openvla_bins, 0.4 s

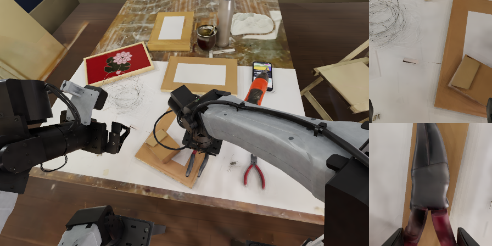R 59 71 541, 11 36 93, 94 26 -21, 44. L -191 9 434, 25 -16 96, 96 21 -21, 98. Camera 568, -7 -52 -85

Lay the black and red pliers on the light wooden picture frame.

121 127 136 129 134 138 0 128 128 128 128 128 128 255
